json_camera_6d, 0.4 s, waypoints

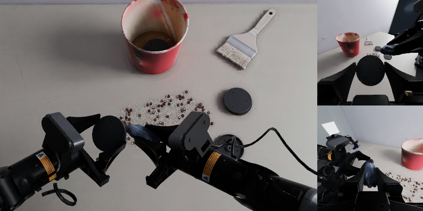R -24 58 649, -82 -33 47, 57 -58 59, 26. L -102 55 686, 70 -41 58, 67 65 -34, 73. Camera 850, -1 -40 -92
{"right": {"position": [-0.024, 0.058, 0.649], "rotation": [-0.073, -0.746, -0.662, 0.569, -0.577, 0.586], "gripper": 0.026}, "left": {"position": [-0.102, 0.055, 0.686], "rotation": [0.239, -0.633, -0.736, 0.674, 0.654, -0.344], "gripper": 0.073}}

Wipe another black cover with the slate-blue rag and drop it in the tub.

{"right": {"position": [-0.023, 0.059, 0.650], "rotation": [-0.455, -0.131, -0.881, 0.349, -0.936, -0.041], "gripper": 0.000}, "left": {"position": [-0.087, 0.052, 0.699], "rotation": [0.490, -0.398, -0.775, 0.513, 0.851, -0.113], "gripper": 0.033}}
